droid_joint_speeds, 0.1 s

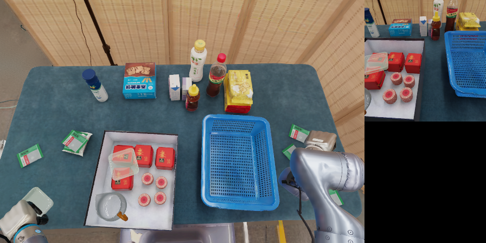R joints 74 -81 -41 -86 29 56 -28, 363 -555 70, -11 -13 -99, 83 -55 -2, 54, tips -20 85 121, -36 131 136, -34 80 85, -48 80 71, -62 79 58. L joints -59 -79 9 -126 -24 102 8, 265 409 76, 9 -10 -99, 67 74 -2, 7, tips -9 95 107, 8 109 137, 19 78 94, 34 77 79, 51 79 68. Camera 199 -22 831, 41 -7 -91, -12 -99 2

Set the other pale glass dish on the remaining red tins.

[0.00, 0.00, 0.00, 0.00, 0.00, 0.00, 0.00, 0.44, 0.000, 0.000, 0.000, 0.000, 0.000, 0.000, 0.000, 0.000, 0.000, 0.000, 0.000, 0.000, 0.000, 0.000, 0.000, -0.08, 0.00, -0.03, -0.01, -0.02, 0.04, 0.01, 1.00, 0.000, 0.000, 0.000, 0.000, 0.000, 0.000, 0.000, 0.000, 0.000, 0.000, 0.000, 0.000, 0.000, 0.000, 0.000]
